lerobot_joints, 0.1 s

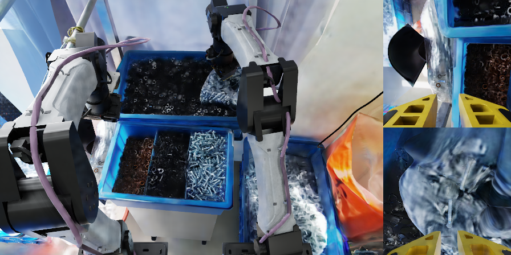R joints 12 139 132 -69 7 69, 522 -83 102, 26 -7 -96, -83 -53 -19, 14. L joints 8 89 71 -58 -7 12, 320 234 144, 22 15 -96, -5 -99 -16, 19. Camera -87 9 710, 55 0 -83, 0 -100 0
{"right_j1.pos": 11.7, "right_j2.pos": 139.3, "right_j3.pos": 132.4, "right_j4.pos": -68.9, "right_j5.pos": 7.1, "right_j6.pos": 69.1, "right_grip.pos": 15, "left_j1.pos": 7.6, "left_j2.pos": 89.4, "left_j3.pos": 71.2, "left_j4.pos": -57.8, "left_j5.pos": -6.8, "left_j6.pos": 12.4, "left_grip.pos": 21}

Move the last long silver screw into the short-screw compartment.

{"right_j1.pos": 11.5, "right_j2.pos": 139.6, "right_j3.pos": 132.6, "right_j4.pos": -68.9, "right_j5.pos": 7.1, "right_j6.pos": 68.9, "right_grip.pos": 14, "left_j1.pos": 7.6, "left_j2.pos": 89.4, "left_j3.pos": 71.2, "left_j4.pos": -57.8, "left_j5.pos": -6.8, "left_j6.pos": 12.4, "left_grip.pos": 20}
